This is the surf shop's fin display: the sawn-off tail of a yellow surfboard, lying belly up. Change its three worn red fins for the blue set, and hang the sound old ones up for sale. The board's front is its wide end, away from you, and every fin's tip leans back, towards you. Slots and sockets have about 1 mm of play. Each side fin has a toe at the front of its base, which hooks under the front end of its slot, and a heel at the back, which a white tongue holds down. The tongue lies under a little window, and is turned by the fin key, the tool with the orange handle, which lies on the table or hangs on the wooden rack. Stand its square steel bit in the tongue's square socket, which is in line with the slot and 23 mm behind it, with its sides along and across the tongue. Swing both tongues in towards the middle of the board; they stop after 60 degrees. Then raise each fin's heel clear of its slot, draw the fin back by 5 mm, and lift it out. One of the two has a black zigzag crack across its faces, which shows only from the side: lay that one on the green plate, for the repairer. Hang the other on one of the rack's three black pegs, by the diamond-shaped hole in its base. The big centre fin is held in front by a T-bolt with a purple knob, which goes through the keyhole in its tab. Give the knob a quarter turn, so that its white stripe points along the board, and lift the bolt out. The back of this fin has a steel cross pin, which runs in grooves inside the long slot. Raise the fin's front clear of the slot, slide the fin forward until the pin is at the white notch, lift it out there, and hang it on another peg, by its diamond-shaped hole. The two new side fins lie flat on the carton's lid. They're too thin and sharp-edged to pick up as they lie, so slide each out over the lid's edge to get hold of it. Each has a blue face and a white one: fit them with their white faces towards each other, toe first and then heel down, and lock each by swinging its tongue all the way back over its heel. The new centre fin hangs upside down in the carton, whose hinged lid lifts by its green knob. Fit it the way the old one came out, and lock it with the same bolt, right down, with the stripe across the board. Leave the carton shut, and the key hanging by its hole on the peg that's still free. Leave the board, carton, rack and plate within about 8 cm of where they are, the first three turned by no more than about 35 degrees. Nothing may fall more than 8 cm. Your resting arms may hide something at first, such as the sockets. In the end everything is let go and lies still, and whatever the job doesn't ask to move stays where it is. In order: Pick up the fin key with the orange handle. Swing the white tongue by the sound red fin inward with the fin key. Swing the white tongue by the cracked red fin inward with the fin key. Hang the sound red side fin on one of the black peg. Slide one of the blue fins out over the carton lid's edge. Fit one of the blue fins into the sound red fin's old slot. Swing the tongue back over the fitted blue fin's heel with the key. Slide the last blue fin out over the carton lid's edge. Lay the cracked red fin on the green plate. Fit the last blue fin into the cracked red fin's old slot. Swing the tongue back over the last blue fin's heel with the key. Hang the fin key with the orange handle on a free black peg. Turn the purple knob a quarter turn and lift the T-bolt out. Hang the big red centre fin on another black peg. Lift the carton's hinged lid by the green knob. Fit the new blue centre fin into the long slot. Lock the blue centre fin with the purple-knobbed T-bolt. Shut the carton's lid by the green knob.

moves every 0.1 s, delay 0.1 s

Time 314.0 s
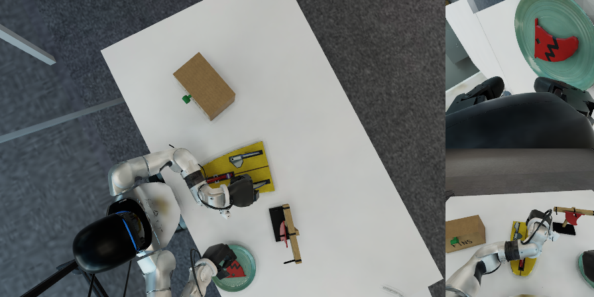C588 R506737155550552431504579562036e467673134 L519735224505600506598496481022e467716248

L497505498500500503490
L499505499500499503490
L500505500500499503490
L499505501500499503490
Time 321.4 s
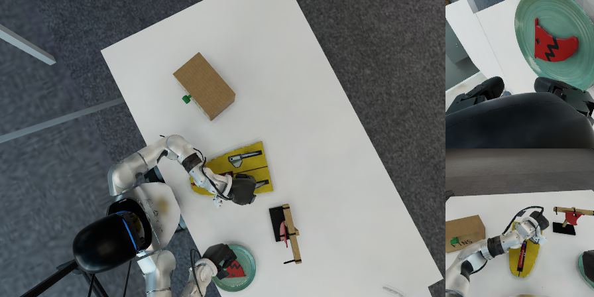C588 R506737155550552431504579562036e467673134 L518738225504600506578500437020e462715260

L501497495498523500490
L501497495498523500490
L500497496498524500490
L500497496498524500490
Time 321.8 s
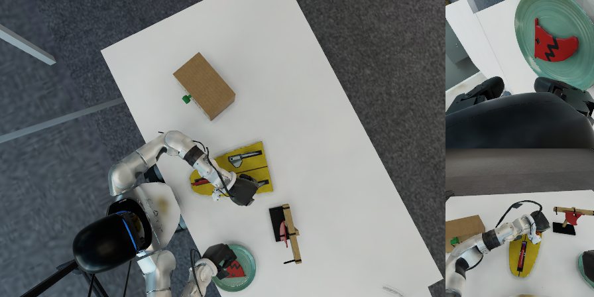C588 R506737155550552431504579562036e467673134 L519738224505600504559500419020e462711262

L499497496498523501490
L499497496498523501490
L499497497498523501490
L499497497498523501490
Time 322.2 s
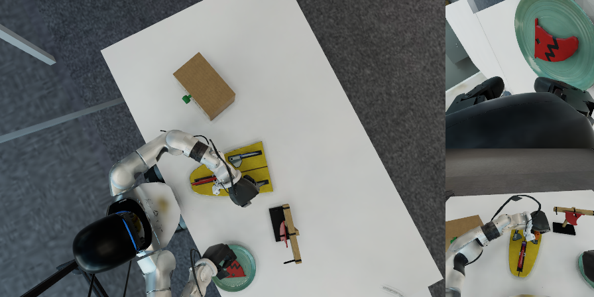C588 R506737155550552431504579562036e467673134 L519738223506600503535501406020e465706262

L498497497498523501490
L498497497498523500490
L498497498498515500490
L499497499498507501490
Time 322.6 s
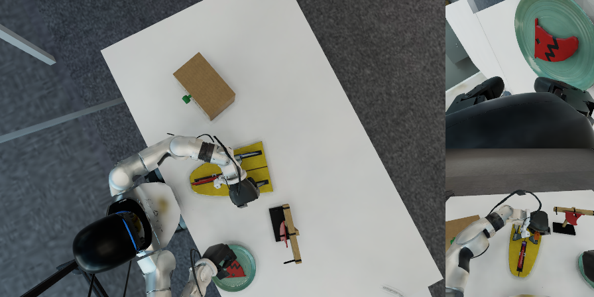C588 R506737155550552431504579562036e467673134 L519738222506600501509501400020e469701257

L499496500
L500496499
L500496499
L500496499
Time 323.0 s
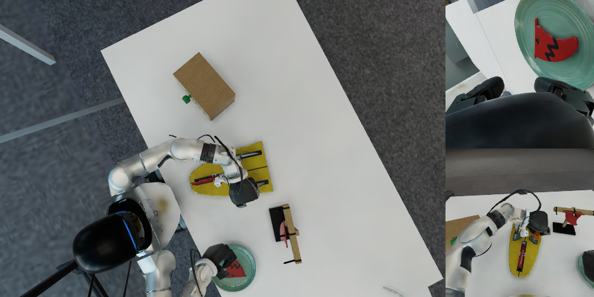C588 R506737155550552431504579562036e467673134 L519738222505600500506500400020e470699255

L500496499
L500496499
L500496499
L500496499
L500496499
L500496499
L500496499
L501496499
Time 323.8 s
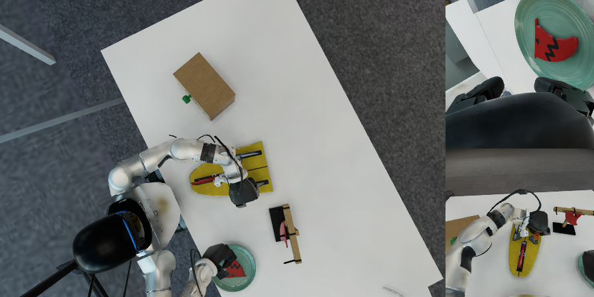C588 R506737155550552431504579562036e467673134 L519738222505600500506500400020e470699255

L501497499
L501497499
L502497499
L502497499
L501497500498492499490
L500498500499485499490
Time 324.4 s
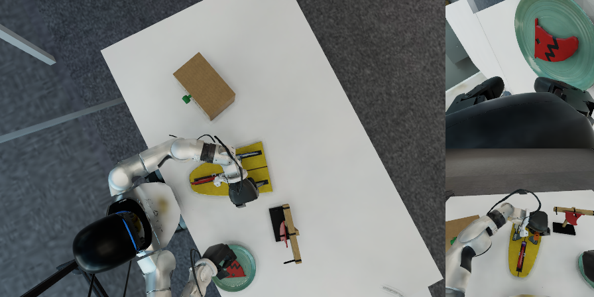C588 R506737155550552431504579562036e467673134 L518738222505600500506500400020e470700256

L499497499498480499490
L500498498499479499490
L500498498499486499490
L501498498499492499490
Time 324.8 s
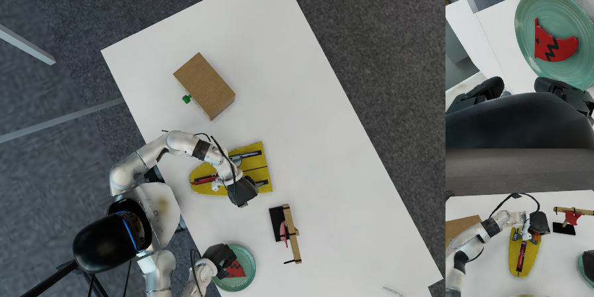C588 R506737155550552431504579562036e467673134 L518738223506600501526500403020e465705262

L501499499498497500490
hold
hold
hold
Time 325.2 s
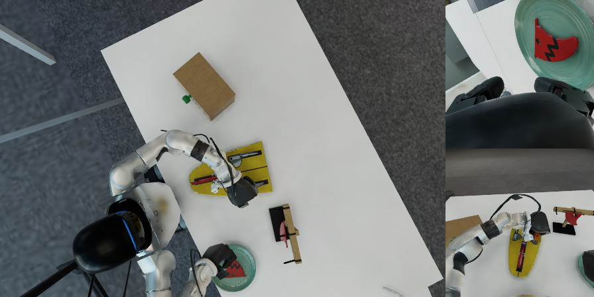C588 R506737155550552431504579562036e467673134 L518738222506600503529501404020e465706262

hold
hold
hold
hold
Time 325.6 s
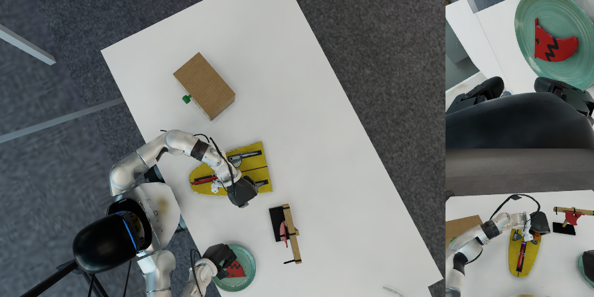C588 R506737155550552431504579562037e467673134 L518738222505600501530499405020e465706262

hold
L500499499500500500532
L500499499500500500532
L500499499500500500525
L501497499500500499517
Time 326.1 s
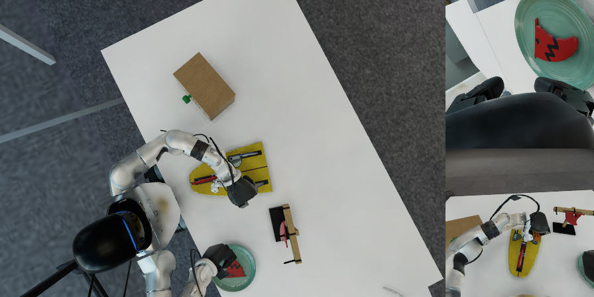C588 R506737155550552431504579562037e467673134 L517739223504600501530500405032e464706262

L501497499500500499512
L501497499500500499509
L501497499500500499507
L501497499500500499506
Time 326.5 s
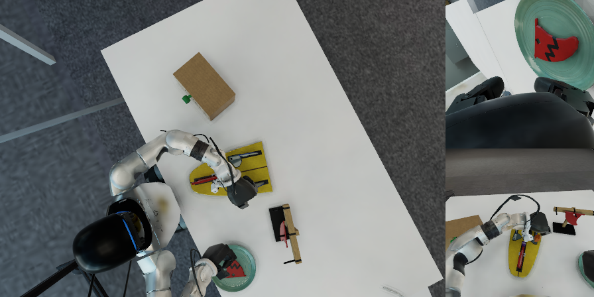C588 R506737155550552431504579562037e467673134 L517739222504600501530500405040e464706262

L502497500500500499505
L502498500500500499505
L502498500500500499505
L501497499500501499505
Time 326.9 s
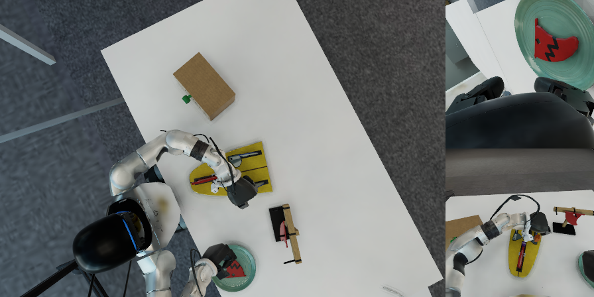C588 R506737155550552431504579562037e467673134 L517739223504600501530500405041e464706262

L501497499500501499505
L502497499500500499505
L502497499500500498505
L502497499500500498505
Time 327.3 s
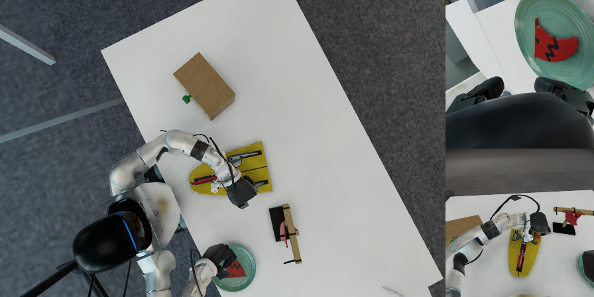C588 R506737155550552431504579562037e467673134 L517739222504600501530500405041e464706262

L502497499500500498505
L502497501500500499505
L502498500500500499505
L502498500500500499505
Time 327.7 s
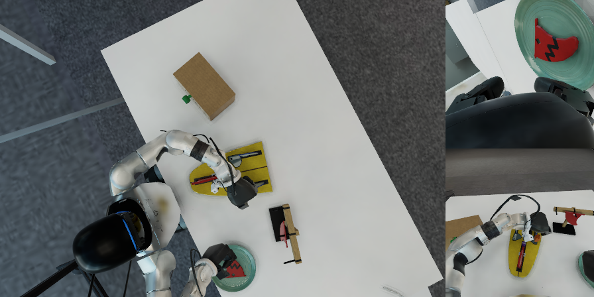C588 R506737155550552431504579562037e467673134 L517739222504600501530499405041e464706262

L502497500500500499505
L502497500500500499505
L501497500500500499505
L501497499500500499505
L501497499500500498505
L502497500
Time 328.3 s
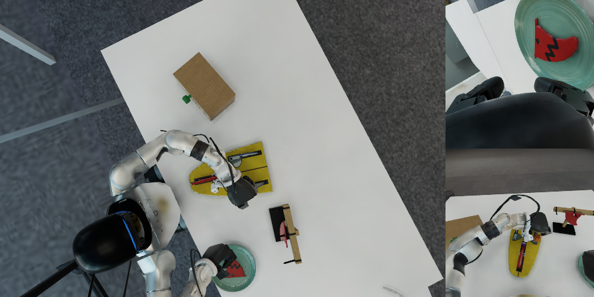C588 R506737155550552431504579562037e467673134 L517739222504600501530499405042e464706262

L502497500
L502497501
L502497501
L502491501
L501484501
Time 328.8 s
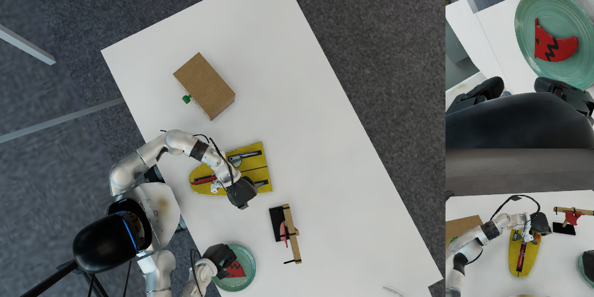C588 R506737155550552431504579562037e467673134 L517739222504600500530499405042e464706263

L501474501
L501467499
L495468511497498501500
L489471522495496504500
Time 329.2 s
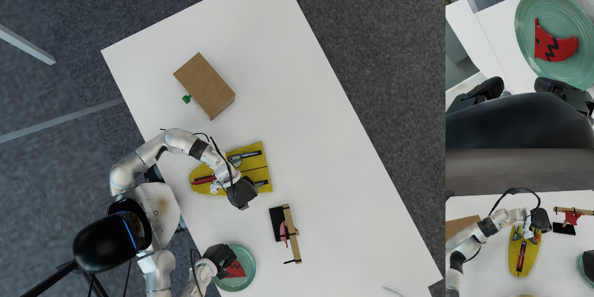C588 R506737155550552431504579562037e467673134 L517732223504600501530500405042e464703264

L490478522495496503500
L488483521494496504496
L486486526494495505500
L484484534493493507500
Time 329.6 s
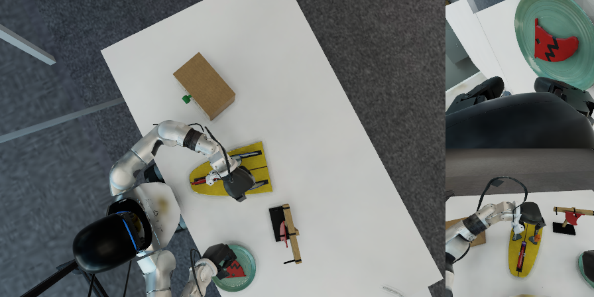C588 R506737155550552431504579562037e467673134 L512726232498600496536497407042e460701270

L489487521495496504500
L489488521494496504500
L487488526494495505500
L484485535493493506500
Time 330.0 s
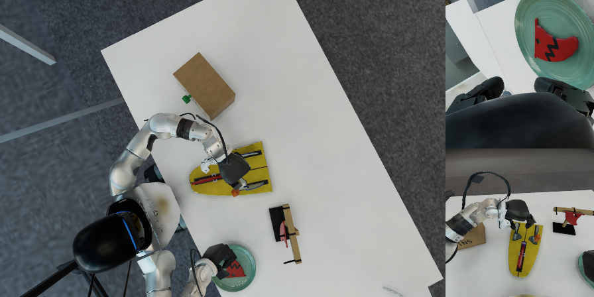C588 R506737155550552431504579562037e467673134 L507723241491599489543494410042e454699275

L489488523494495504500
L489488523494495504495
L487488527494495505495
L484485536493493506500
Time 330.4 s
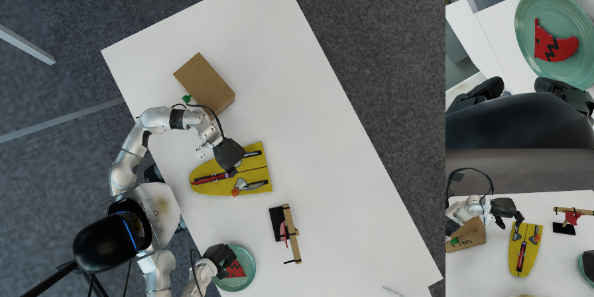C588 R506737155550552431504579562037e467673134 L502720251484597482549492413040e449698278

L489489524494495503500
L489489524494495503500
L487488529494494505500
L485486535493492506500
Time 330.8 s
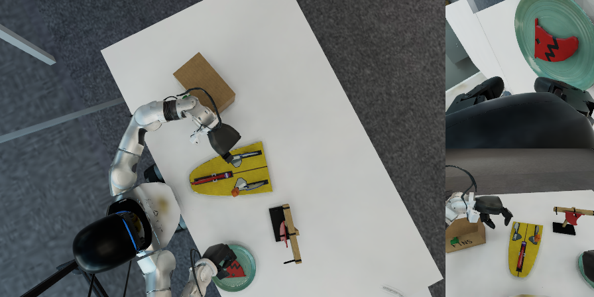C588 R506737155550552431504579562037e467673134 L497717260479595475555490417038e445696280

L489488525495494504500
L491490521496496503500
L492491519497496503500
L492491519496496502500
